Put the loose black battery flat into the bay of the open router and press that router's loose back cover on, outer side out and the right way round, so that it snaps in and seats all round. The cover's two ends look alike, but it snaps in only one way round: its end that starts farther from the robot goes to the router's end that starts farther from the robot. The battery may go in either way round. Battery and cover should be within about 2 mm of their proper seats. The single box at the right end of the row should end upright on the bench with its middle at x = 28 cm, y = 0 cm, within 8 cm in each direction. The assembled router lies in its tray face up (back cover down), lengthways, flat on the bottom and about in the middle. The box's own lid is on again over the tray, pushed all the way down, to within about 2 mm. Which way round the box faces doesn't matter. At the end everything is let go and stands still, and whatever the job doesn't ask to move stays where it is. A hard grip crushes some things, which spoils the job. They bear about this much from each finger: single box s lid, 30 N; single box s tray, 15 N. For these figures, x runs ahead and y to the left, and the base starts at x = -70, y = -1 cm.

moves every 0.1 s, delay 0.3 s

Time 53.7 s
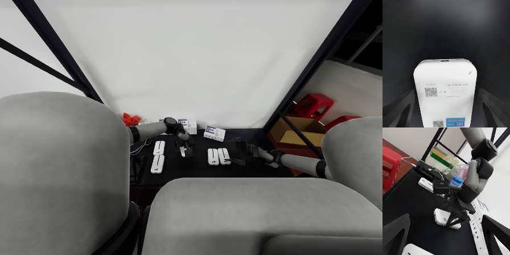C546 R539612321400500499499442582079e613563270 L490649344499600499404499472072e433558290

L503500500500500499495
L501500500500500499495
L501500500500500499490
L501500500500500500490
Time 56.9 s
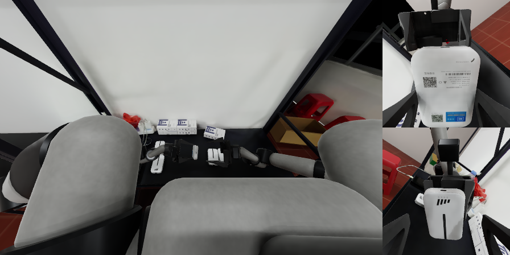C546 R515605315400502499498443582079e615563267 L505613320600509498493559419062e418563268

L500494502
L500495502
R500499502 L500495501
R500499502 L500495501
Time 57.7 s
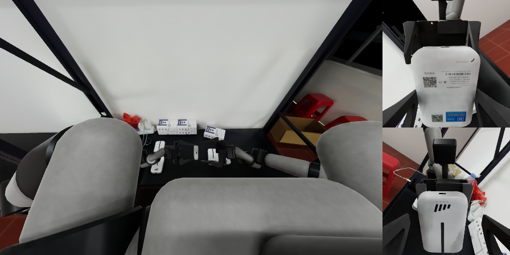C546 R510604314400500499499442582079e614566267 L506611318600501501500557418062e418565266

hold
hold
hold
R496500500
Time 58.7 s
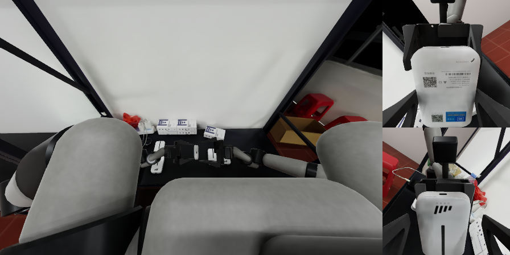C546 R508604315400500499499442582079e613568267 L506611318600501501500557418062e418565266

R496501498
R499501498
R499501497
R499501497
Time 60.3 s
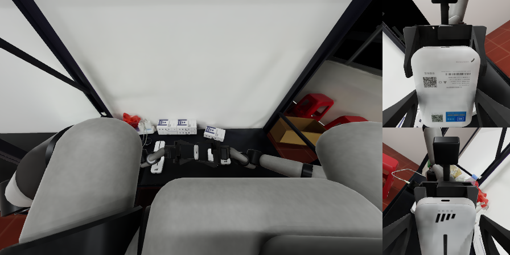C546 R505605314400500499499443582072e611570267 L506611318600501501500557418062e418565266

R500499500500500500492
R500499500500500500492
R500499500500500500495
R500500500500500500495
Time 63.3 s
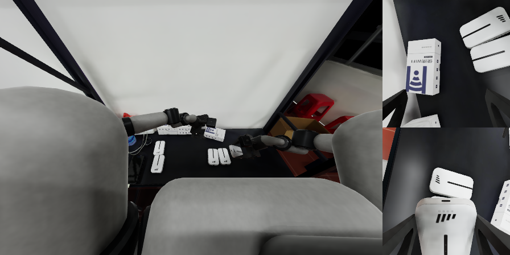C546 R556619325439578511487476596063e621527259 L524617356558580514473536411088e432551291

R516503513494505485500 L538519528498497523500
R511502510495504489500 L529517521499498518500
R509501510496503491500 L523516513500499514500
R506499507498502495500 L512518506500499510500
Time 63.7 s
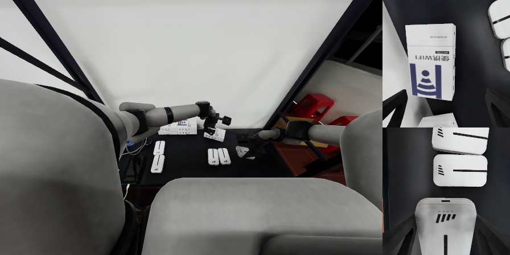C546 R567625328465593503495495600063e620528261 L536626371525596513468521408088e460552306

R503497506 L503520503499499508500
R501495505 L501514498499500504500
R501496505 L500505497
R501496505
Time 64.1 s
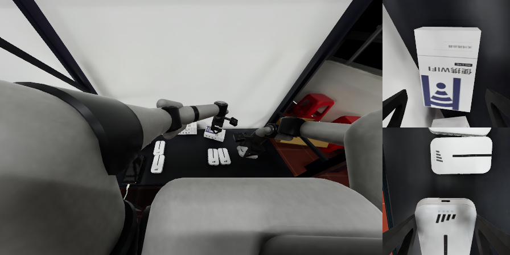C546 R569626329474597499498501600063e620531264 L543633377507599514468515407088e482552309

R501496504
R501497502
R501498501
hold
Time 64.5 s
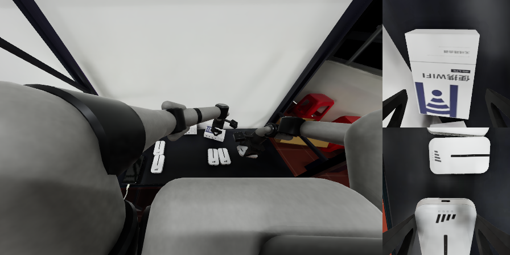C546 R569626330474597499498500600063e620531264 L543635376505599513467514407088e484553308

hold
hold
hold
L500503501
L500505501
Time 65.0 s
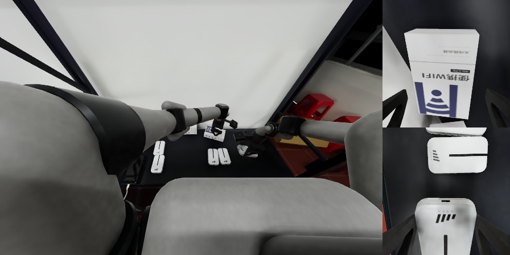C546 R570625331474597500498500600063e620531264 L543635376505599513467514406088e485553308

L500508500
L503509498501501500500
L504507499
L503507500
L502508499
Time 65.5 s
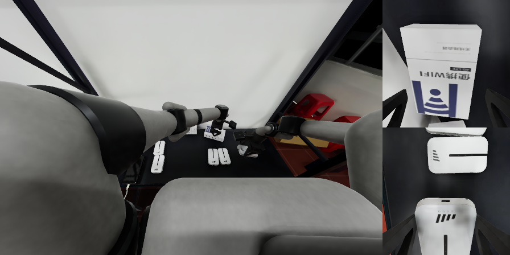C546 R570625331474597500498500600063e620531264 L542637377503599513468514406088e485554308

L502509498
L502508499
L504505502
L505501505
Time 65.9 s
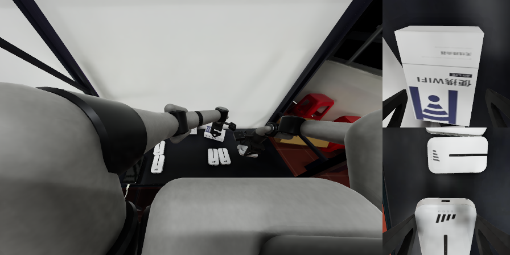C546 R570625331474597500498500600063e620531264 L542640376503599514467514407088e487555308

L507499506
L508499506
L507501505
L506501504
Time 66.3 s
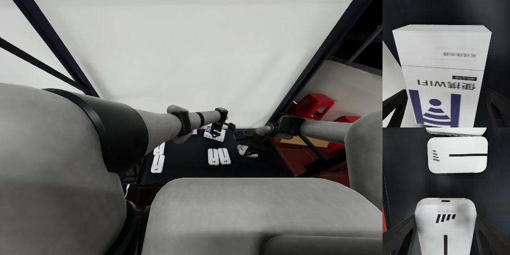C546 R570625331474597500498500600063e620531264 L542641378502599515467515407088e489555307

L505501501
L505503499497501500500
L504505499494501501500
L505507496492501502500
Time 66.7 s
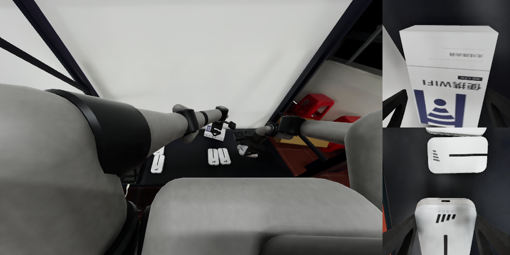C546 R570625331474597500498500600063e620531264 L544641381503599515467515407088e495554307

L509509492491501501500
L508512491491501500500
L507513490492501500500
L510509489494501499500
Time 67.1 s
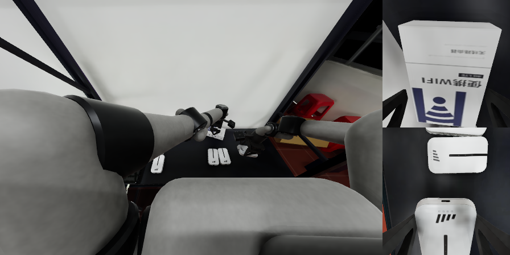C546 R570625331474597500498500600063e620531264 L543642383499600509467509406088e500556307

L512506490496501498500
L509505494497502499500
L505506496
R501501501 L503508496
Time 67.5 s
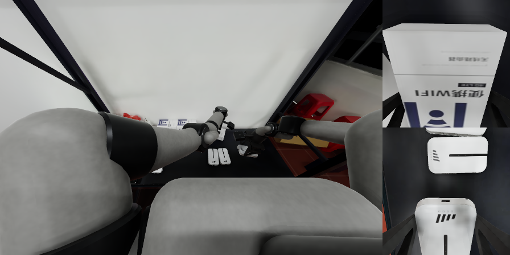C546 R570625331474597500498500600063e620531264 L543646381498600502467501406088e504565303

R499502499 L502505497
R498501499 L502503498
R499500499 L502503498
L502503498
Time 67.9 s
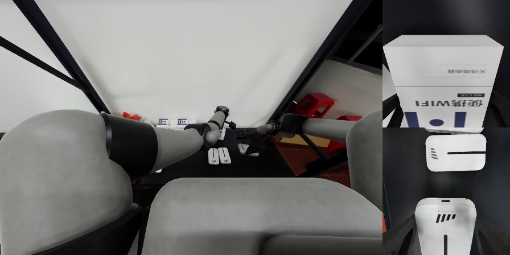C546 R569628328475597500500500600063e618534260 L544649378498600500465500406088e504569301

L504502497
L503501498
L502501499
L500502499
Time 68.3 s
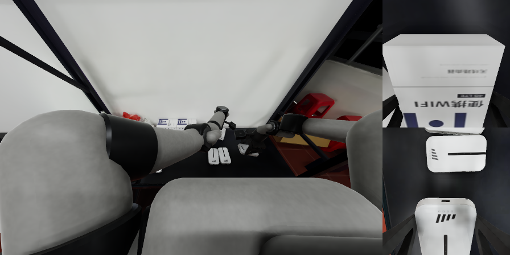C546 R569628328474597500500500600063e618534260 L544650378498600500464499407088e504569301

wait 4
L500501500500500500495
L500501500500500500495
L500500501500500500491
L500501500500500500491
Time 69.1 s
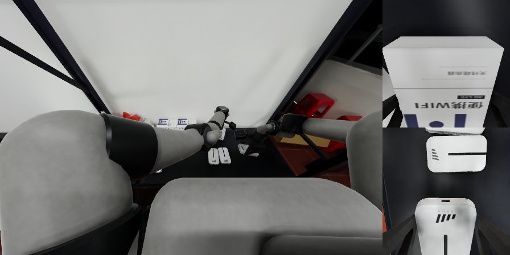C546 R569628328474597500500500600063e618534260 L544650378498600500464499407088e504569301

L500502500500500500495
L500502500500499500495
L500501494500492500495
L500501488500486500505
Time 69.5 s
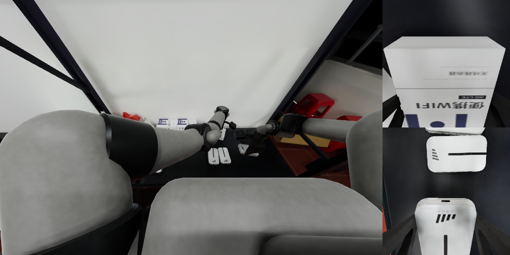C546 R569628328474597500500500600063e618534260 L545650378498600500464499407085e504569301

L499500483499483500500
R501500502 L496500483500483500500e492467511
R501501501 L486498488500481503500e499474505
R501502501 L487500490500480502500
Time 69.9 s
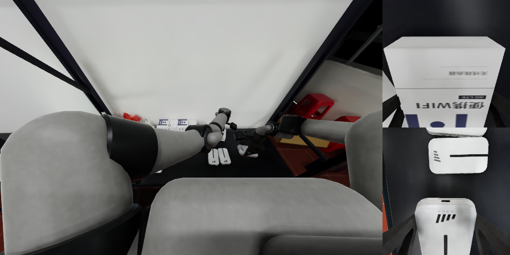C546 R570625330474597499498501600063e620530264 L547647377500600500477500403086e506564303

L492491495500489502500
L498482499501497501500
L499476502
L503471505
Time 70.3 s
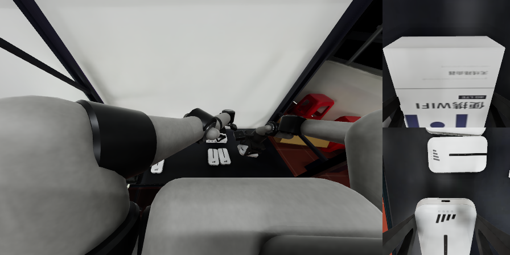C546 R570625331474597499498500600063e620531264 L545647371499600499501499400086e507551305

L505469504
L505469503
L504465503
L505462503
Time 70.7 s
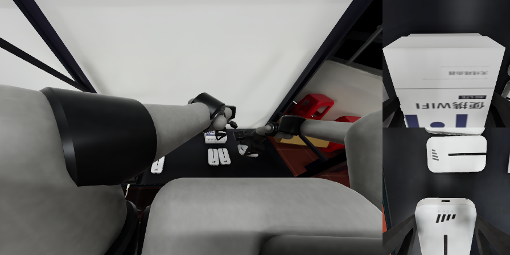C546 R570625331474597500498500600063e620531264 L544640371498600499503499400085e510541305

L504474503
L504488501
L502499498
L501500498
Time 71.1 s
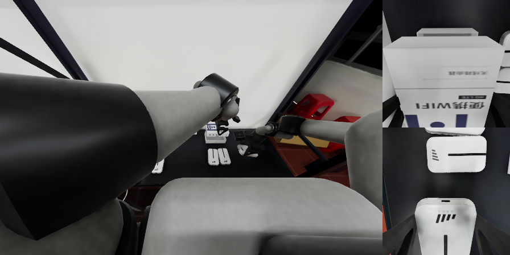C546 R570625331474597500498500600063e620531264 L544628372498600500502500400085e513531304

L501500498
L501499498
hold
hold
hold
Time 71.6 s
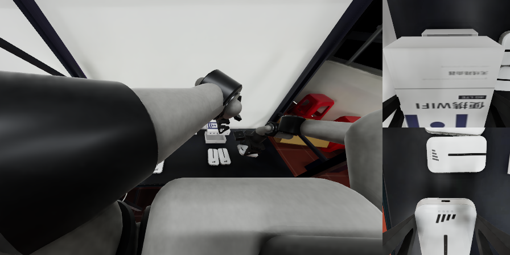C546 R570625331474597500498500600063e620531264 L545627372498600501502501400085e514529303

hold
L484498490497499502500
L483499490497499502500
L490497498e495491503
L499496504e495497504
L497496506
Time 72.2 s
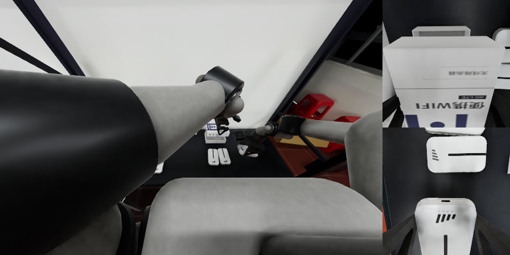C546 R570625331474597500498500600063e620531264 L542628369497600497503497400085e514527303

L497496506
L498497504
L498497504
L498498503
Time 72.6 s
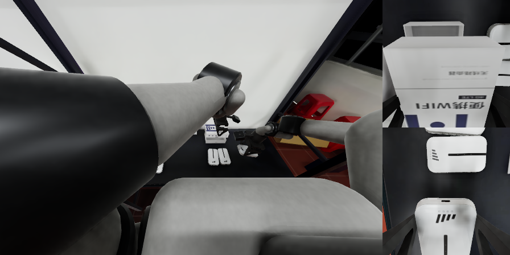C546 R570625331474597500498500600063e620531264 L542627367497600496503496400085e513526303

L499498502
hold
hold
hold
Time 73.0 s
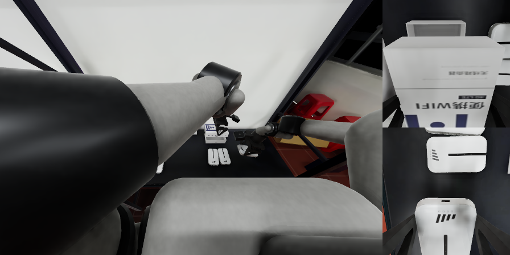C546 R570625331474597500498500600063e620531264 L542627368497600496503496400085e513526303

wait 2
L501494500501499507500
L502490500502497514500
L508488496501496516500
L514491488499496516500e501544496
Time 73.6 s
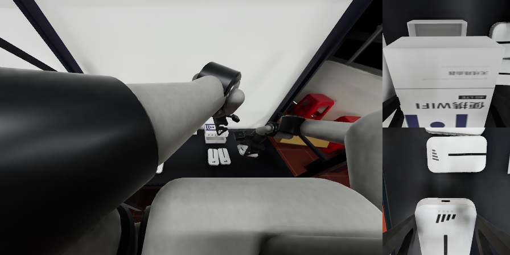C546 R570625331474597500498500600063e620531264 L541626369495600497504497400085e513527303

L510493486499496516500e489554503
L505498487499496512500
L486503490499495509500
L483506486498496506500
